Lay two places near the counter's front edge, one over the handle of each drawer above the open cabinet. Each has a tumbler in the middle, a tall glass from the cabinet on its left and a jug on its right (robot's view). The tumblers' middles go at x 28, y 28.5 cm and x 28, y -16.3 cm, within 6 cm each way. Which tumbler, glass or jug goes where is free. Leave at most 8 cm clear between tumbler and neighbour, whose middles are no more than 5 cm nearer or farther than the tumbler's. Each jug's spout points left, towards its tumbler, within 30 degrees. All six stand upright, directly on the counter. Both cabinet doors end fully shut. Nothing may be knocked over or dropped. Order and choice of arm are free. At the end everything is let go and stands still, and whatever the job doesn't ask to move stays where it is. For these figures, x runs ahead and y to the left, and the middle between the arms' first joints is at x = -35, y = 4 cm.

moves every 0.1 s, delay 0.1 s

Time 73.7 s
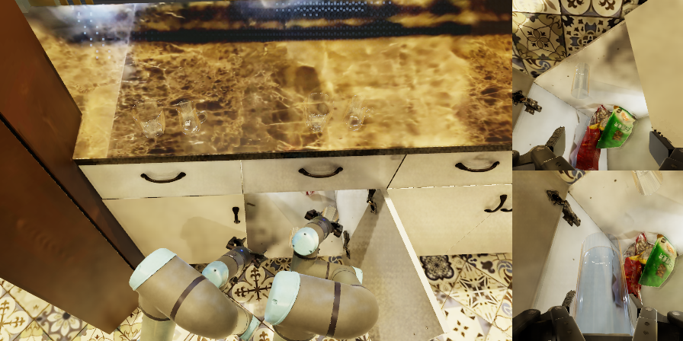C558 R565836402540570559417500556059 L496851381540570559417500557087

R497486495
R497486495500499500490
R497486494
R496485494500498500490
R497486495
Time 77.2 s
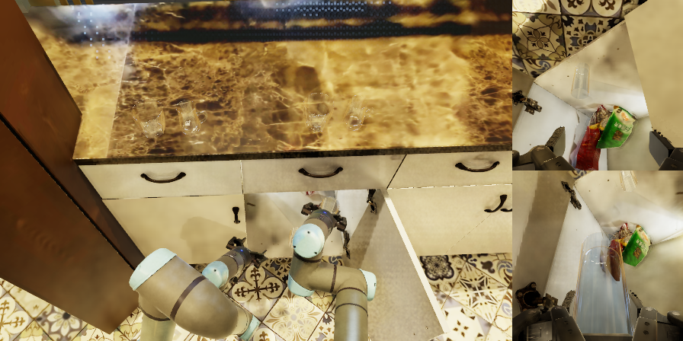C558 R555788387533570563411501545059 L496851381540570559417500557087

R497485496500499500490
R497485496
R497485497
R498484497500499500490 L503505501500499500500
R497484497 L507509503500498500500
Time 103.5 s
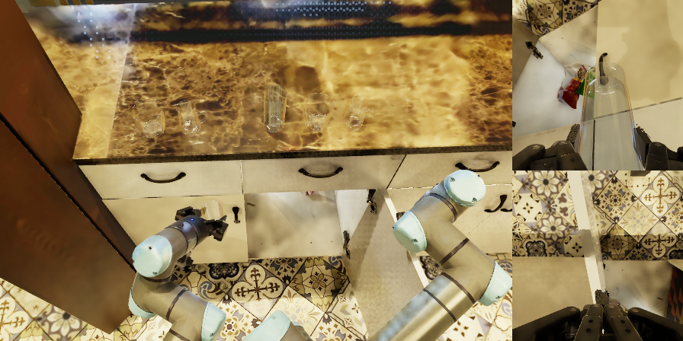C558 R603753357500598517400501497000 L467751366532569565410500544059

R512510493 L493487499
R513510494497500500500 L493487500500499500490
R513510493 L493487500500499500490
R513510494497500500500 L492487500
R513510493 L492486500499498500490
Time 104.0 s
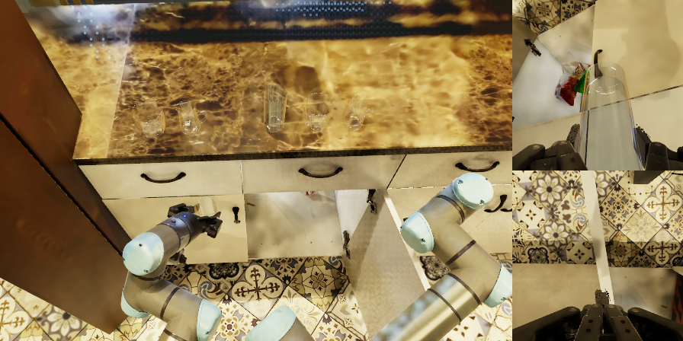C558 R608757354500599514400501497000 L464745366531569565410500543059

R513510494497500500500 L492486500
R513510493 L493486500
R513511494497499500500 L492487500
R513510494 L493487500500499500490
R512510494497500500500 L493487501
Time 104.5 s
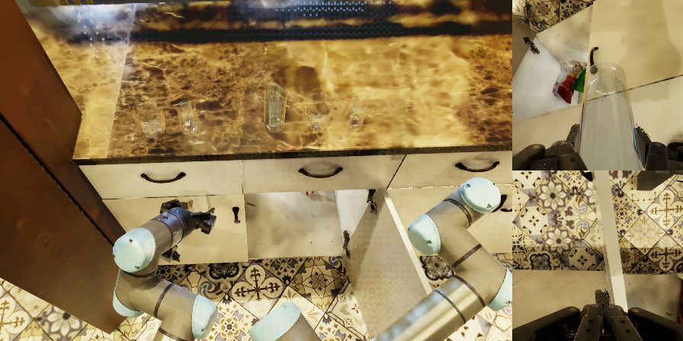C558 R614761351500599510400501496000 L460738366530570565409500541059

R511511494 L493487501500498500490
R511512494497500501500 L492487501
R507514496 L492487501500498500490
R503516498 L492486501
R500518499 L493486501500498500490
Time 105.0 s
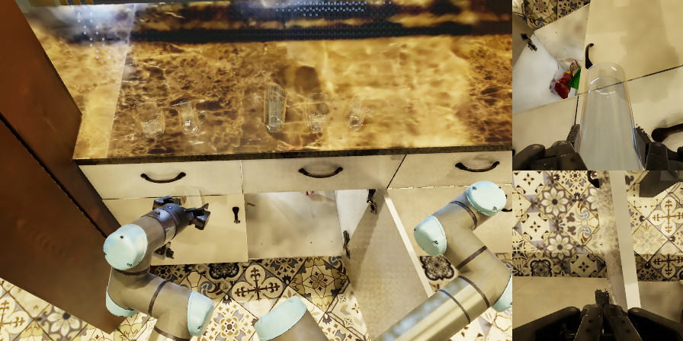C558 R618766349499600507400500496000 L457732366528569566408500539059

R500517499 L492487501
R500517499 L492487502499498500490
R500517499 L492486502
R500517499 L493486502500498500490
R500515499 L493487501
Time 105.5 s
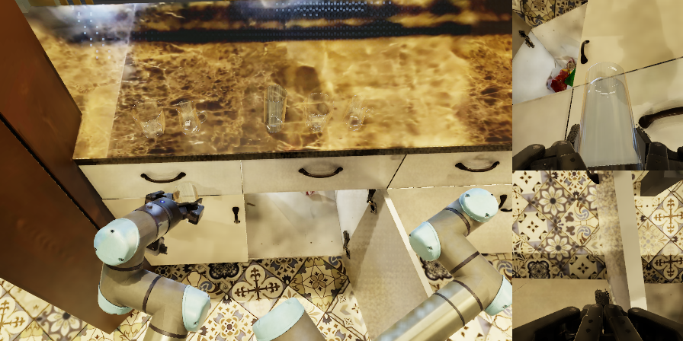C558 R618774349499600507400500496000 L454725366527570567407500537059

R495512498 L493488501500498500490
R491509497 L492487502
R486505496 L492487503499498500490
R485502496 L491487503500498500490
R484500496 L492487503500497500490
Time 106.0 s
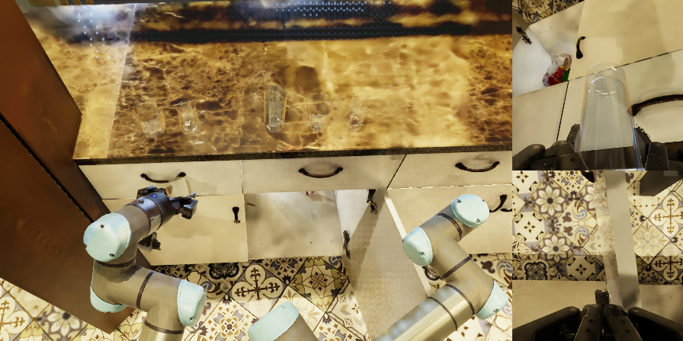C558 R615778348499600507400500496000 L450719366525569567406500534059

R483501496 L491487503
R483501496 L492487504500497500490
R483501496 L491487504
R484501496 L492487504499498500490
R484501496 L492488503499498501490
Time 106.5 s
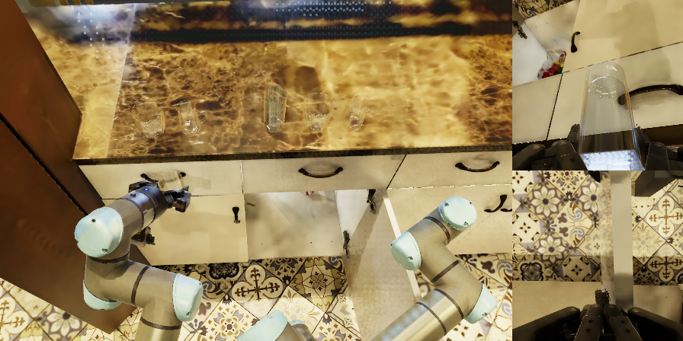C558 R607778346500600507400500496000 L446712367522569569405500531059

R484501497 L492489504499497500490
R484500498 L490489506500497500490
R483501499 L490489507500497500490
R483501499 L490489507
R482501499 L490490506500497500490
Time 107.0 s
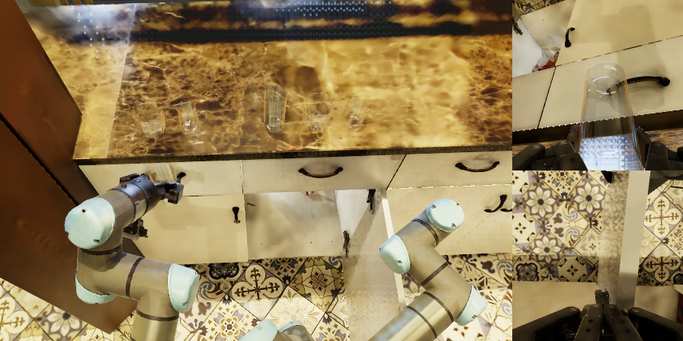C558 R600778345500600507400500496000 L442707369519569569404500527059

R483500499 L489489507
R483501499 L490489506500497500490
R484501499 L490489507500497500490
R484501500 L491491507500497500490
R484500502 L489492509499497500490
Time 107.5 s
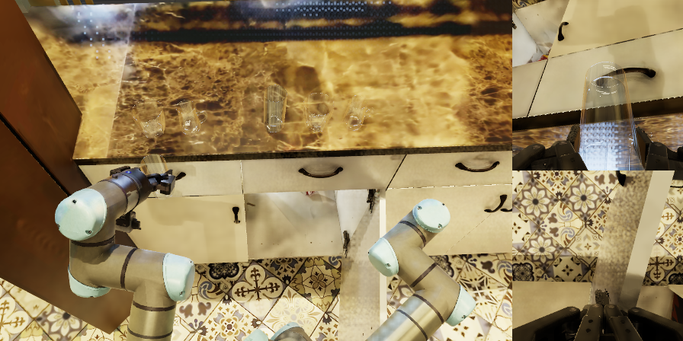C558 R593778345500600507400500496000 L438701372516569570403500523059

R483501503 L488493510499497500490
R483501503 L489492510500496500490
R483501502 L489492509500496500490
R484501502 L489492510500496500490
R483501502 L488492510499497500490
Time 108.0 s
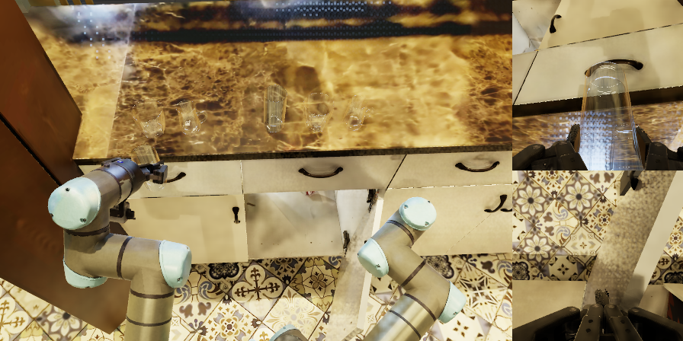C558 R586778346500600507400500496000 L433697376512569571402500517059

R484501502 L489493509500497500490
R484501504 L489494510500497500490
R485501505 L489496511500497500490
R485501506 L488495512500496500490
R485501506 L488495512500496500490
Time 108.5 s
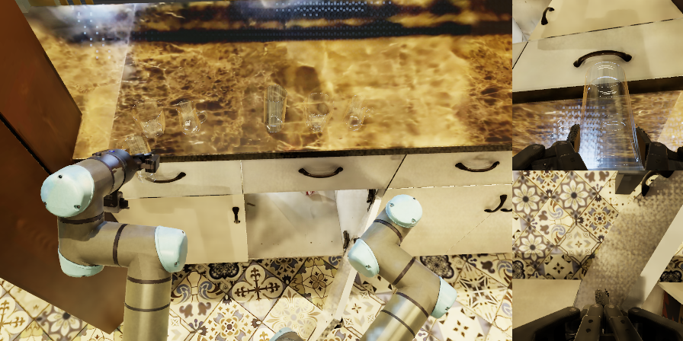C558 R578778348500600507400500496000 L428694380509569571401500513059

R485501507501500500500 L488495512500496500490
R484501507 L488495512499497500490
R485501507 L488496511499497500490
R485500506 L489496511500497500490
R487500507 L489497512500496500490
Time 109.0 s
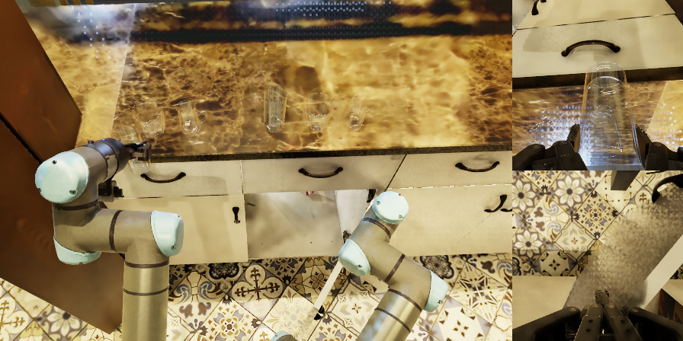C558 R572778351500600508400500496000 L423691385505570572400500507059

R487500509502500500500 L489497513500496500490
R486501510 L488498513500496500490
R486501510503500500500 L488499513500497500490
R486501510 L488498513500496500490
R487501510502500501500 L488498514500496500490
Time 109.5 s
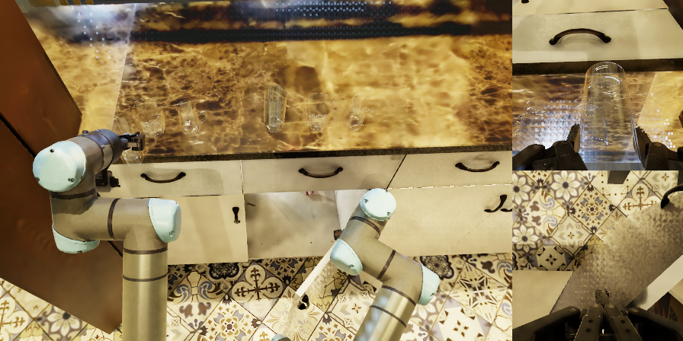C558 R565778355500599511400501496000 L418690390501569572400500502059

R486501510502500501500 L488498513500496500490
R487500509 L488498513500497500490
R487501510503500500500 L489498513500497500490
R489501512503500500500 L489500513499497500490
R489501513504500500500 L489501514499496500490
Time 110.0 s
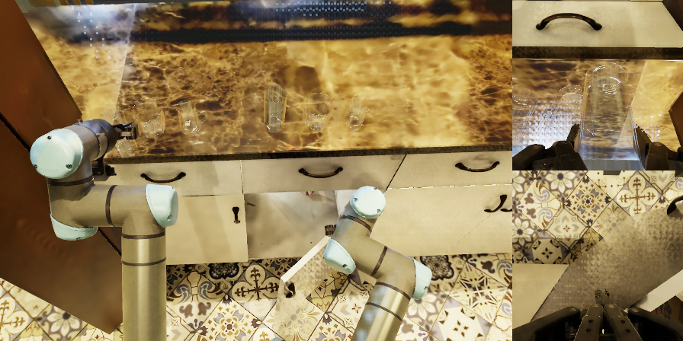C558 R560778359500599515400500496000 L413688395497569572400500497059

R488501513504500501500 L488501514500496500490
R488502513504500501500 L488501514500496500490
R488502513504500501500 L488500514500497500490
R489502512503500500500 L489500514500497500490
R490502511503500500500 L489501513500497500490
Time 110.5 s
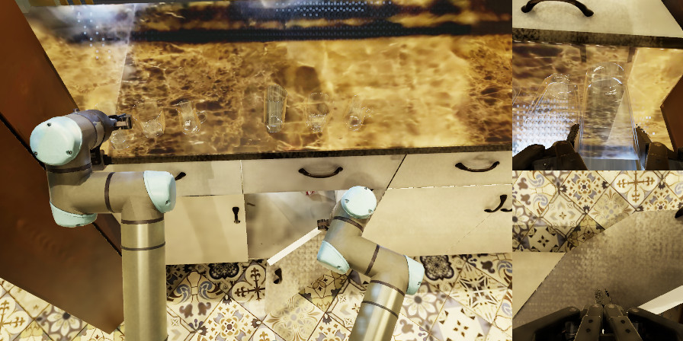C558 R555778365499598521400500496000 L408688401493569572400500491059

R490503512504500500500 L489501513500496500490
R491504514505500501500 L489501514500496500490
R491504515505500501500 L489502514499496500490
R491504515505500501500 L488502514499497500490
R491504514505500500500 L488502514500497500490
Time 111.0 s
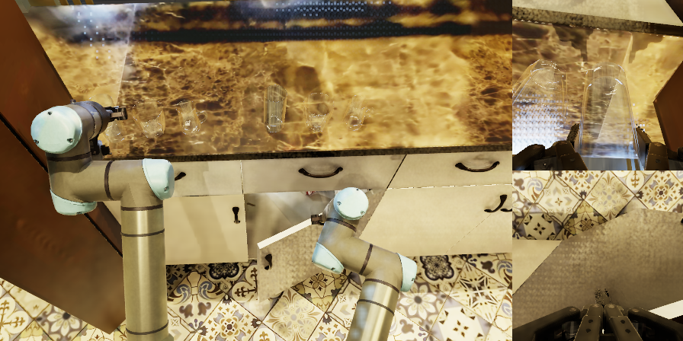C558 R551779371499596528400500496000 L404688407489569571401500486059

R491504514505500500500 L488502514500496500490
R492504513504500500500 L489501514500496500490
R492504514505500501500 L490502513500497500490
R493504514505500501500 L490504513500497500490
R495503510504499501500 L493503509
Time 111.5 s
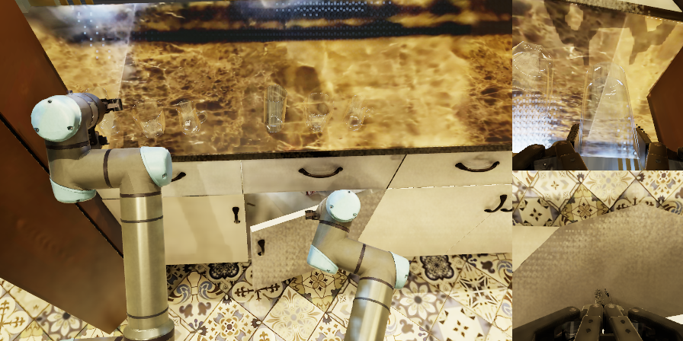C558 R547780378499593536400500496000 L399688412486569571402500481059

R496504509503499500500 L495506506
R497504509504500500500 L498510502
R497503510504500500500 L498512503
R497503509503500501500 L499509501
R496503508503500501500 L499508501
